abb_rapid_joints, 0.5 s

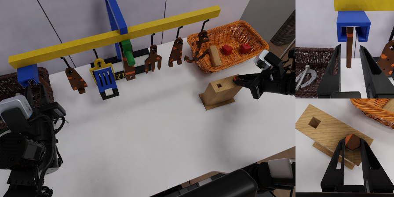R joints -26 83 -48 17 39 -40, 304 -358 125, 68 36 -64, 46 -89 -1, 21. L joints -26 86 -39 -52 24 2, 394 228 268, 100 -2 0, -2 -100 0, 25. Camera 89 50 655, 43 -16 -89, -34 -94 0
T_ROB_R: MoveAbsJ [-26.4,82.9,-48.1,17.1,39.4,-40.0], vmax, fine, tool0;
T_ROB_R: g_MoveTo 20.7;
T_ROB_L: MoveAbsJ [-25.9,85.6,-38.8,-51.9,23.8,1.7], vmax, fine, tool0;
T_ROB_L: g_MoveTo 25.4;

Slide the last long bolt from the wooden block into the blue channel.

T_ROB_R: MoveAbsJ [-26.8,82.0,-61.2,31.4,39.6,-40.4], vmax, fine, tool0;
T_ROB_R: g_MoveTo 0.0;
T_ROB_L: g_MoveTo 26.0;
